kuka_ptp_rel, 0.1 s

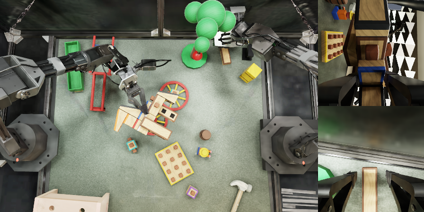R joints -57 16 22 -19 35 39, 391 -254 39, 34 4 -94, 16 -99 1, 49. L joints 42 29 15 -80 92 41, 98 45 162, -81 -58 -9, -2 -13 99, 31. Camera 14 -3 861, 15 1 -99, 1 -100 0

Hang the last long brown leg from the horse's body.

R: PTP_REL {A1 0.04, A2 0.39, A3 0.06, A4 -0.26, A5 -0.41, A6 0.34}
R: GRIP(49.8)
L: GRIP(0.0)
